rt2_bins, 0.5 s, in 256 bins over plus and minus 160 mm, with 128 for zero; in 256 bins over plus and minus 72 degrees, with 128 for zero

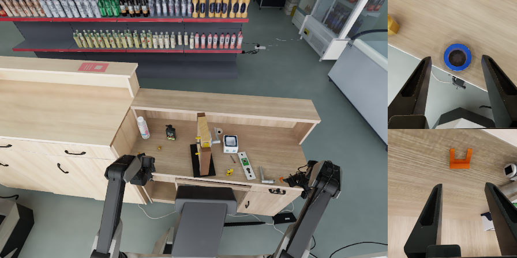R 392 -524 55, 44 19 -88, -41 91 0, 40. L 458 305 49, 65 26 -71, 36 -93 -2, 48. Camera -59 5 1013, 65 1 -76, 1 -100 0

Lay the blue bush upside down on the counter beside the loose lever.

0 128 128 128 128 128 128 156 134 128 112 128 128 129 136
